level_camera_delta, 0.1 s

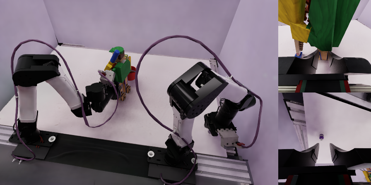R 327 675 457, -4 100 -2, -100 -4 -9, 41. L -110 625 667, 34 2 94, 94 0 -34, 32. Camera 727, 0 71 70, 100 0 0

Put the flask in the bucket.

R511514503501506498501 L492517499498498509488
